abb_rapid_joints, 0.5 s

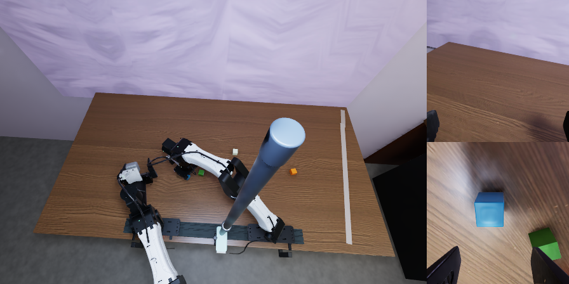R joints 57 136 117 -72 0 2, 246 136 72, -1 -1 -100, 83 -56 0, 51. L joints 30 4 4 -8 14 -1, 223 336 206, 95 28 -11, 29 -95 7, 96. Camera -100 18 1009, 49 1 -87, 5 -100 2
T_ROB_R: MoveAbsJ [57.0,136.2,116.6,-71.7,-0.1,1.6], vmax, fine, tool0;
T_ROB_R: g_MoveTo 51.0;
T_ROB_L: MoveAbsJ [29.6,3.9,4.1,-7.5,13.6,-1.4], vmax, fine, tool0;
T_ROB_L: g_MoveTo 96.2;

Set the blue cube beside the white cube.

T_ROB_R: MoveAbsJ [57.7,139.8,111.6,-62.6,0.0,3.3], vmax, fine, tool0;
T_ROB_R: g_MoveTo 45.1;
